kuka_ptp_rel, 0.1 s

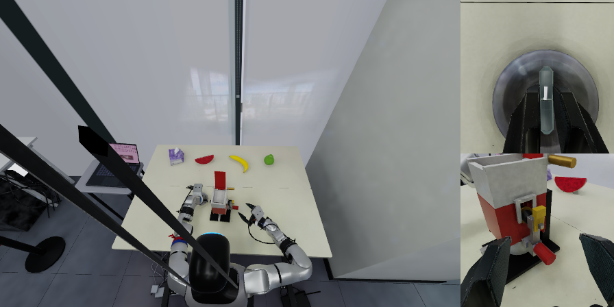R joints -28 -75 46 -11 68 -18 18, 312 -109 141, 65 75 -12, 75 -66 1, 60. L joints -75 25 -24 60 -47 58 11, 442 147 22, 56 -2 -83, -3 -100 1, 10. Camera -76 -66 1005, 67 3 -74, 1 -100 -3

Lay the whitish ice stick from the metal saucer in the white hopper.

R: GRIP(59.7)
L: PTP_REL {A1 -0.20, A2 0.41, A3 0.54, A4 -1.37, A5 -0.38, A6 1.43, A7 0.88}
L: GRIP(5.5)
